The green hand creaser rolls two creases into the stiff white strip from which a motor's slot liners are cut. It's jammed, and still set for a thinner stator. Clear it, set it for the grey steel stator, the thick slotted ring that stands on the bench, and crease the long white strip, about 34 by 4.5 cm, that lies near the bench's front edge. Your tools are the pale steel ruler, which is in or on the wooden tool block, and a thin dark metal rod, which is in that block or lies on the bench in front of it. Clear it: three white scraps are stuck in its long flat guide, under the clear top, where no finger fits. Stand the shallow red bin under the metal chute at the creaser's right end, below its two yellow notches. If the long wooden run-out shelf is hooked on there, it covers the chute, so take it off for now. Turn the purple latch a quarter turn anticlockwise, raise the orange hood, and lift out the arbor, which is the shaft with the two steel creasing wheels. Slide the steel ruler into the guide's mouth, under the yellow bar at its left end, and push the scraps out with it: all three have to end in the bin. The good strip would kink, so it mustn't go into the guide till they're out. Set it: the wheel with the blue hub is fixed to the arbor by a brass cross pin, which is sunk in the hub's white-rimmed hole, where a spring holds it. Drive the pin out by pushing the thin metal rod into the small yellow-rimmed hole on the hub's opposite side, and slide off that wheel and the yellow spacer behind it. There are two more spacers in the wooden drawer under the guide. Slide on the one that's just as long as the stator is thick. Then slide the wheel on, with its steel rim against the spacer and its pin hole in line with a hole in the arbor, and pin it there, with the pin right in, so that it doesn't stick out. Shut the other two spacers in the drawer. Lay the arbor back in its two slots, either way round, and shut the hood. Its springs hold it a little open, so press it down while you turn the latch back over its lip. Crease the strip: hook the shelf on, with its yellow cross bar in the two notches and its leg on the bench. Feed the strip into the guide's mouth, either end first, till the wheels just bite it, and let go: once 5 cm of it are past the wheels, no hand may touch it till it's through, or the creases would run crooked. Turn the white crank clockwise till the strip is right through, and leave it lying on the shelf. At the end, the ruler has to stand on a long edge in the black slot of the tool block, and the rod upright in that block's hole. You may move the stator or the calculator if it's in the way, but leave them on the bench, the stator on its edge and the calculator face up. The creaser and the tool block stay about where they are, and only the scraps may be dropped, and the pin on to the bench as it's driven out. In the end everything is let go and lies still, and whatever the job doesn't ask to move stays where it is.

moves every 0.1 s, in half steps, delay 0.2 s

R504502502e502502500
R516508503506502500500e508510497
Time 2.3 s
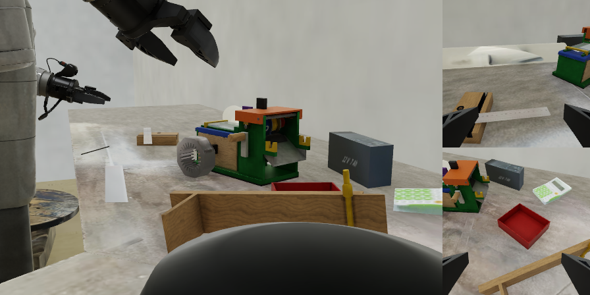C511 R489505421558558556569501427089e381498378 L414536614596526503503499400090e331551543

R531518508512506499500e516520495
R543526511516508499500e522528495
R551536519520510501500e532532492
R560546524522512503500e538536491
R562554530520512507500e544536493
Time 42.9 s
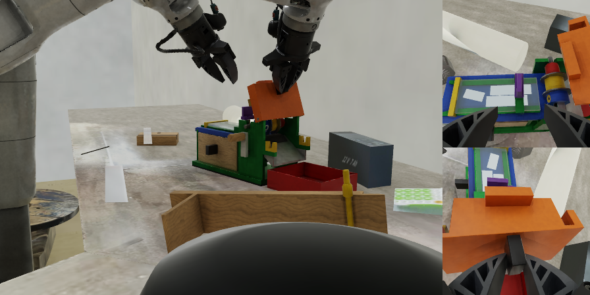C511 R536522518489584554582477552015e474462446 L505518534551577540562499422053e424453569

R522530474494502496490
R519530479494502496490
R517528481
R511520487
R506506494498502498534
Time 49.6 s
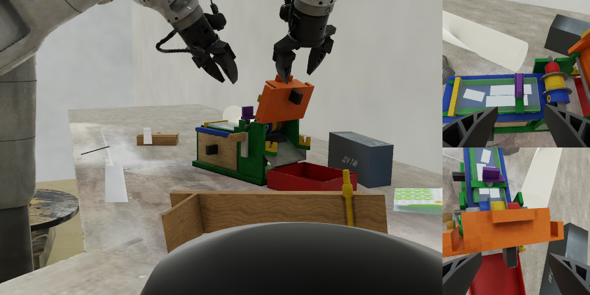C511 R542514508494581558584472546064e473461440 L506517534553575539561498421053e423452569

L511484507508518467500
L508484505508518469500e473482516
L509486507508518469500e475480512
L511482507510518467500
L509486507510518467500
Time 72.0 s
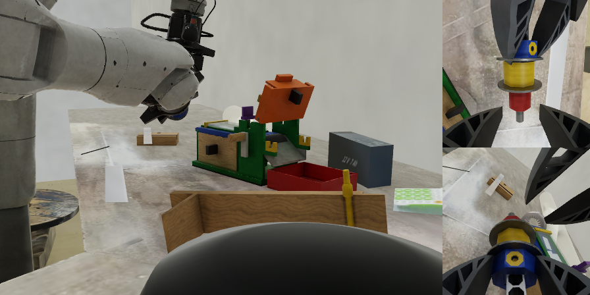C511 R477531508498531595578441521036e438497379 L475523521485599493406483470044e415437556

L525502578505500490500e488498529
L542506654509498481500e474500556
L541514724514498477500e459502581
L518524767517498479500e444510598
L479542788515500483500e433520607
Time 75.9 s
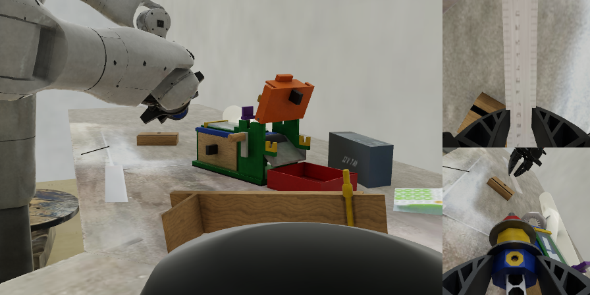C511 R477531508498531595578441521036e438497379 L452545618504600502416504446025e382445594

hold
L525502484500494502490e524502496
L576514441500484502490e571510489
L609536390496482504490e607524481
L585542392494488506490e595528484
L536530443496496506490e550520493
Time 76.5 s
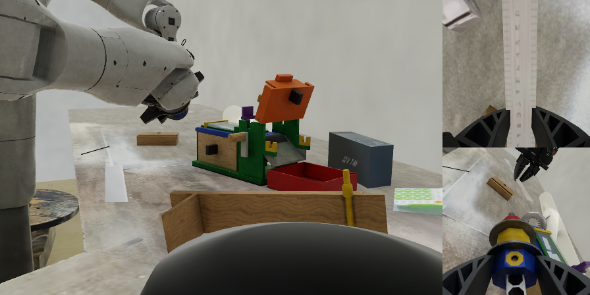C511 R477531508498531595578441521036e438497379 L462545610504600502422504438025e388446592

L509512487
hold
hold
hold
L507500489
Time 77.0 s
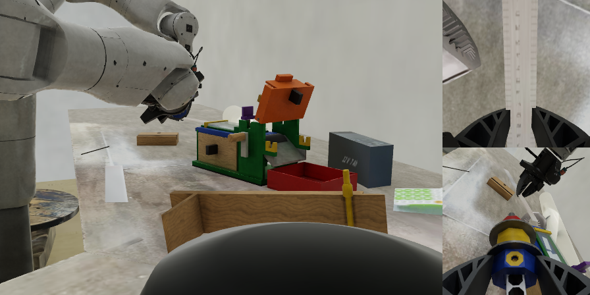C511 R477531508498531595578441521036e438497379 L470550599501600500424501435025e399449590

L515500481
L520502477
L521504479
L520504477
L520504477
L520504477
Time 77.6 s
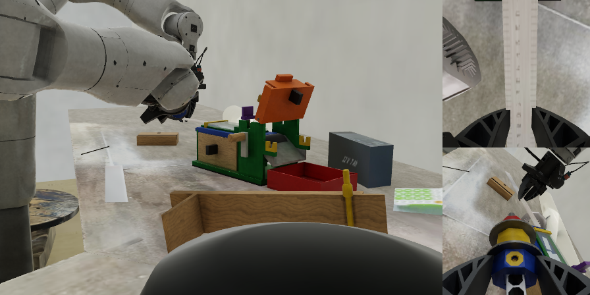C511 R477531508498531595578441521036e438497379 L474550595500600500424500435025e403450589

L513502485
L513502485
L517500483
L520502477
L520502477
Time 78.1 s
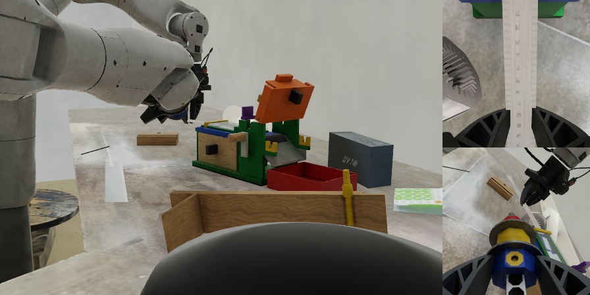C511 R477531508498531595578441521036e438497379 L478550590500600500424500435025e406450587

L520502477
L520500477
L519500479
L513502485
L511502487
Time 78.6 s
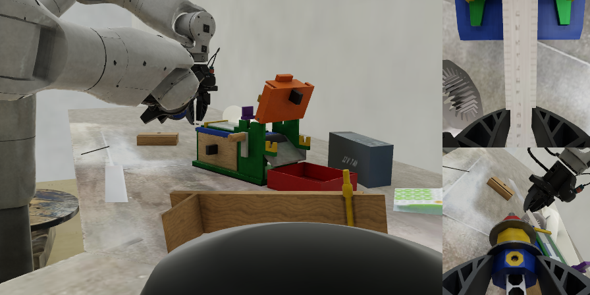C511 R477531508498531595578441521036e438497379 L483551584500600500424500435025e411451584

L513500485
L513500483
L511500485
L511502489
L511502489
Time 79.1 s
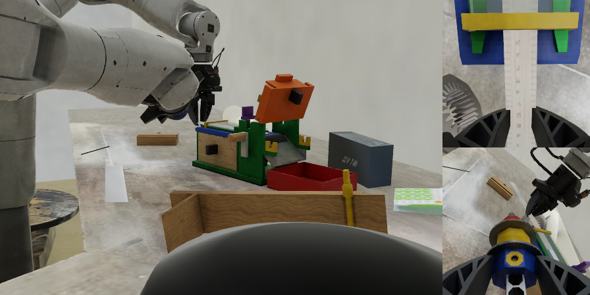C511 R477531508498531595578441521036e438497379 L485551581500600500424500435025e413452582

L509500489
L507500489
L505500492
L505500492
L506500494
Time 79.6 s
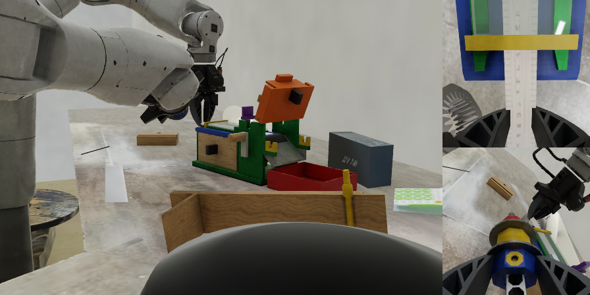C511 R477531508498531595578441521036e438497379 L488551578501600500424501435025e415452580

L506500494
L504502494e507494485
L505500492e507494485
L506500496
L506500496
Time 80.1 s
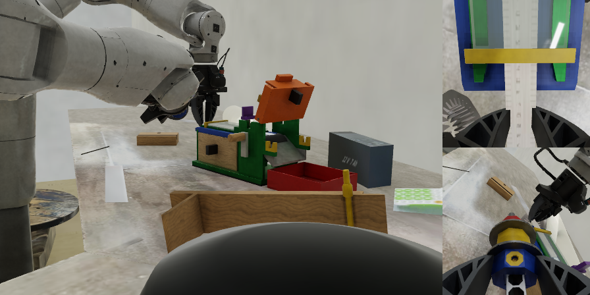C511 R477531508498531595578441521036e438497379 L489551576501600500424500435025e417452579

L504500494
L504500494
L506500494
L506500494
L504500494
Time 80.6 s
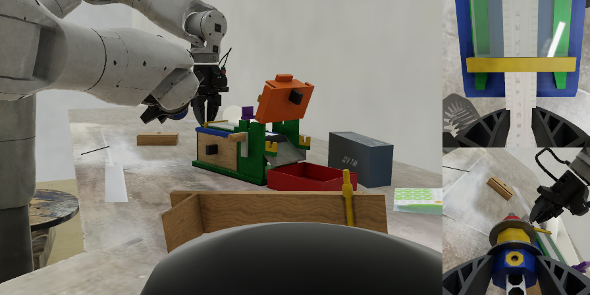C511 R477531508498531595578441521036e438497379 L490551575501600500424501435025e418452577

hold
hold
hold
hold
L500500500500500500517
L500500500500500500517
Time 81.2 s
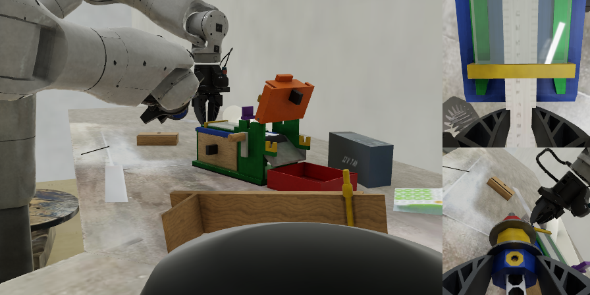C511 R477531508498531595578441521036e438497379 L491551575501600500424501435025e418452577

L500500500500500500513
hold
hold
hold
hold
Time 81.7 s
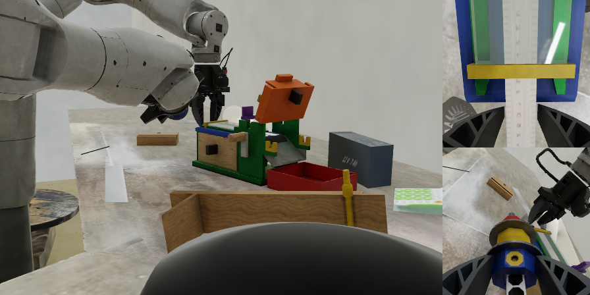C511 R477531508498531595578441521036e438497379 L491551575501600500424501435041e418452577

L493470509
L487440517
L495452516
L499482508
L498500504
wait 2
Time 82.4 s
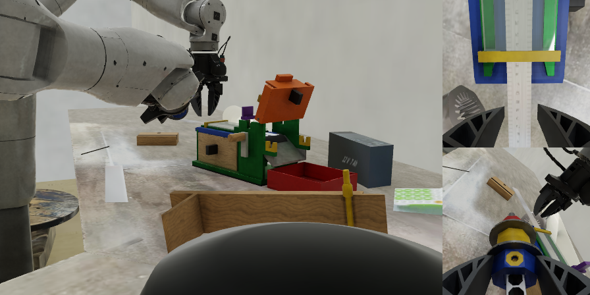C511 R477531508498531595578441521036e438497379 L489543576501600500424500435041e415449576

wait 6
L497500510504500498500e494498502
L489502539514502495500e483492511
L477504576526504492500e465484520
L469502600535508488500e450480527
L465494607539512481500e436476532
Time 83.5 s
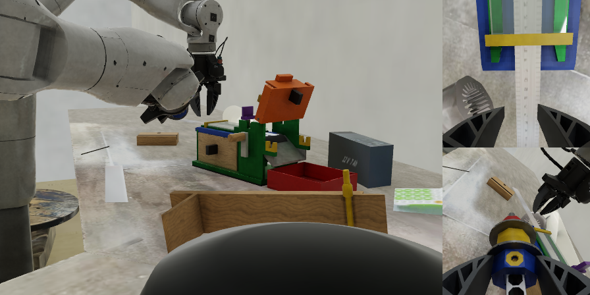C511 R477531508498531595578441521036e438497379 L488544583503600508423508437041e412447578

L465486599541516479500e426478535
L467480582540520475500e422482535
L478476554534526474500e422488533
L484472527528526474500e426494529
L492472507522524476500e437498524
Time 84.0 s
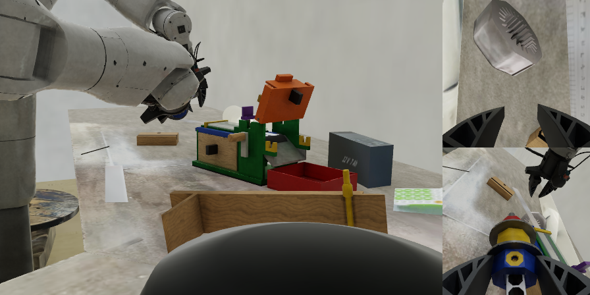C511 R477531508498531595578441521036e438497379 L481541607526588540420543458041e397443586

L495478492517520481500e453502517
L497486492509512487500e471502510
L498494494502504496500e486500505
hold
hold
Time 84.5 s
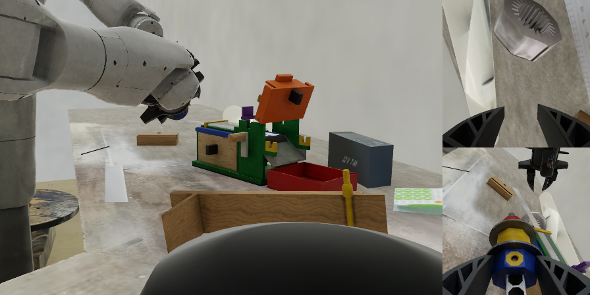C511 R477531508498531595578441521036e438497379 L480536609547575547423561480041e385443591

hold
hold
L502500504502502498500e498502502
L505502516504504494500e495506508
L504510530505504490500e489514515
L505516542507506487500e486522523
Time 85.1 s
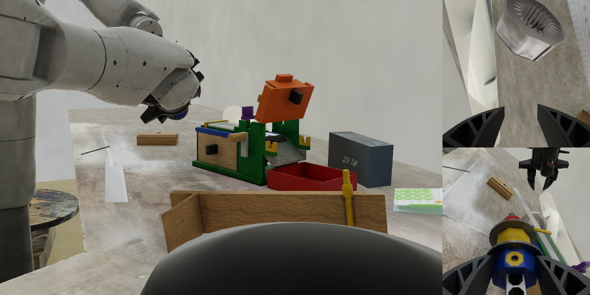C511 R477531508498531595578441521036e438497379 L481535610549573548424562481041e384443592

L503522546507508484500e480532529
L501528548509510479500e474538534
L495534544509512477500e470544536
L488540535506514476500e466550536
L482544523504516474500e462556537
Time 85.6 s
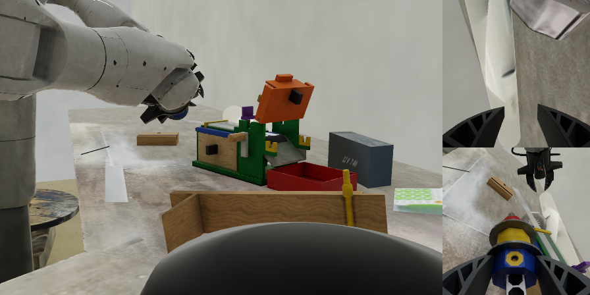C511 R477531508498531595578441521036e438497379 L484537621564559549435576493041e379450598

L472548508504516472500e460560535
L465548492502516472500e458562531
L458546473496518472500e456562525
L453540459494518470500e453562521
L447534449492516470500e455562515
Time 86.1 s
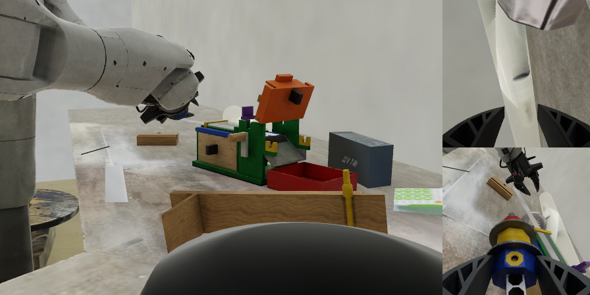C511 R477531508498531595578441521036e438497379 L480545623585536539458591507041e369464606

L444528442490516471500e457558511
L444518440488514471500e460554507
L446512441488512475500e464548502
L450508445489508479500e468542500
L457502455489506481500e474534500
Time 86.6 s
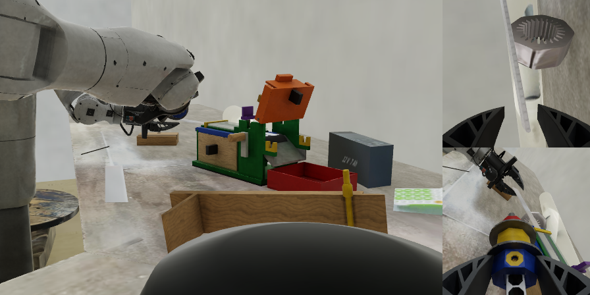C511 R477531508498531595578441521036e438497379 L468549609597511523487599506041e359478609

L468502466489506485500e482526499
L479504481493502492500e490514499
L489504493e496506500
L496504496
hold
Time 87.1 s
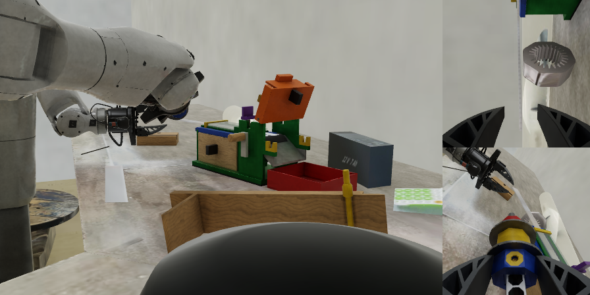C511 R477531508498531595578441521036e438497379 L460548601598499518501600499041e354485609

hold
hold
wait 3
L508500501500500500479
L514498503500500500479
L516496505500500500488
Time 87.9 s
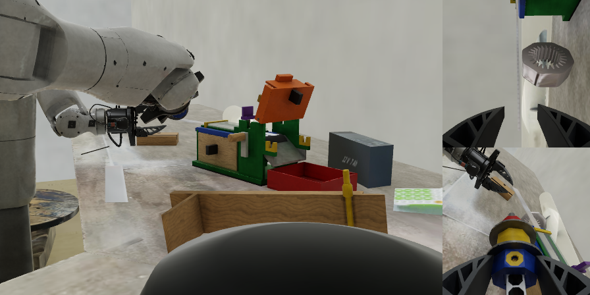C511 R477531508498531595578441521036e438497379 L460549600598499518501600499036e353485609

L516498505
L514498503
L512498503
L512498503
L510498505
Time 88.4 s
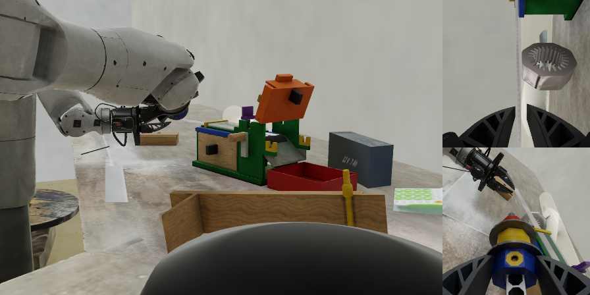C511 R477531508498531595578441521036e438497379 L464549601598500518500600499021e351488609

L508498503
L508498503
L508498503
L508498503
L508498501
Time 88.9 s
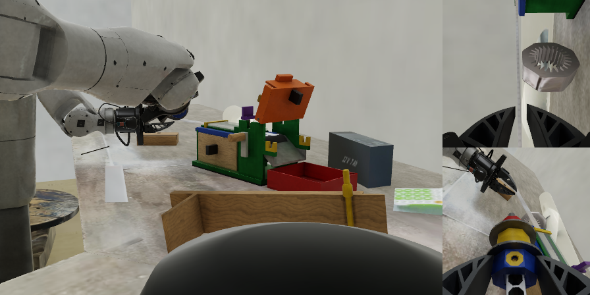C511 R477531508498531595578441521036e438497379 L466549601598500518500600499021e348492608

L508496501
L508494503
L510494503
L510494503
L508494505
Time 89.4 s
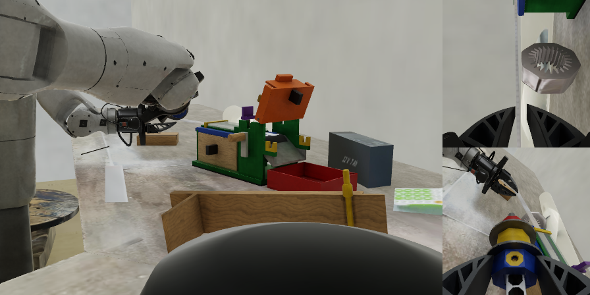C511 R477531508498531595578441521036e438497379 L468549601598500518500600499021e345497606

L508498503
L506498502
L504496502500500498479
L502498502500500498479
L500500502500500500492
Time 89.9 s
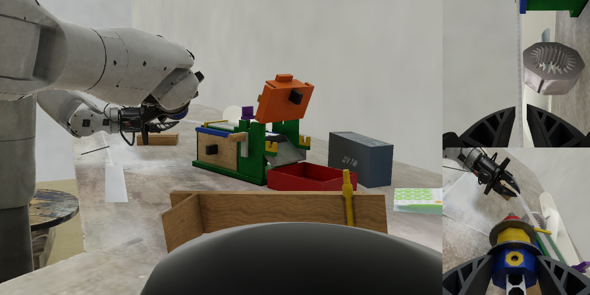C511 R477531508498531595578441521036e438497379 L469548602598500518500600499014e342501605

hold
hold
hold
hold
hold
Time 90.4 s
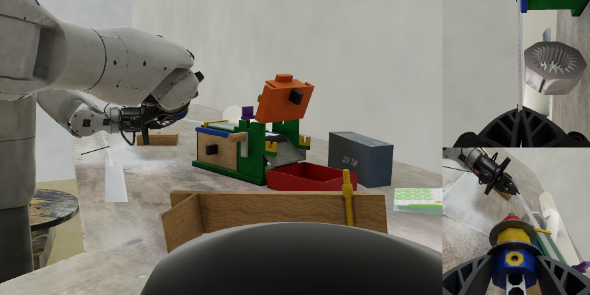C511 R477531508498531595578441521036e438497379 L470548602598499518501600499003e342502605

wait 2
L507500489
L515500481
L519500479
L521498479498500498497
L520498477496500496497
L520498477
